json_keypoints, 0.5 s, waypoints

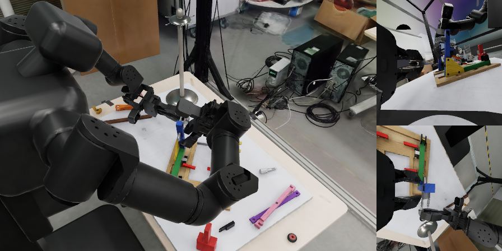R 414 72 98, -18 52 -83, 69 67 27, 42. L 476 168 94, 51 -86 -6, 18 18 -97, 21. Camera -52 -630 977, 40 59 -70, 83 -56 0
{"right": {"points": [435.5, 9.2, 197.8, 392.5, 50.7, 89.2, 435.4, 92.7, 106.2]}, "left": {"points": [414.8, 270.6, 101.3, 479.5, 171.2, 73.9, 472.0, 163.9, 114.0]}}

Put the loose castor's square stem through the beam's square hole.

{"right": {"points": [433.9, 9.8, 195.6, 390.1, 49.4, 86.4, 433.6, 92.8, 103.3]}, "left": {"points": [400.5, 253.4, 90.1, 462.8, 151.8, 73.2, 459.1, 148.3, 92.5]}}
